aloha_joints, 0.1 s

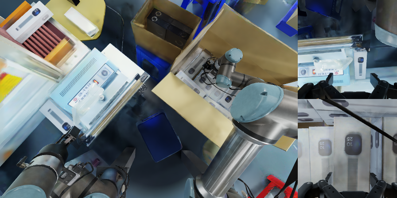R joints 74 -31 90 -150 -89 25, 682 -315 -207, 2 2 -100, 65 76 3, 88. L joints 55 -148 136 -82 -64 -81, 257 393 251, 30 32 -90, -74 68 0, 88. Camera 343 73 780, 14 3 -99, 5 -100 -2
[0.963, -2.582, 2.367, -1.429, -1.122, -1.413, 1.00, 1.297, -0.541, 1.573, -2.612, -1.547, 0.433, 1.00]

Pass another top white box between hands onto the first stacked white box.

[0.963, -2.582, 2.367, -1.429, -1.122, -1.413, 1.00, 1.300, -0.532, 1.555, -2.598, -1.559, 0.437, 1.00]
